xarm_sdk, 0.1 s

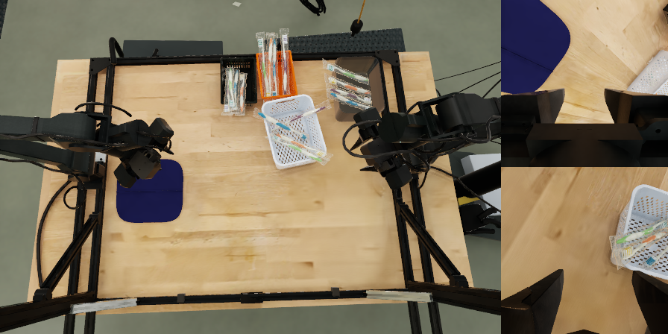R -35 -266 214, -8 49 -87, 90 41 15, 49. L -3 223 143, -1 -50 -86, 64 -67 38, 50. Camera -270 3 1027, 26 -1 -96, -3 -100 0
right.set_servo_cartesian([-34.8, -265.7, 214.0, 170.2, -28.4, 119.4])
right.set_gripper_position(520)
left.set_servo_cartesian([-2.8, 223.2, 143.2, 156.0, 19.0, 35.3])
left.set_gripper_position(530)

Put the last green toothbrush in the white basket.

finish()
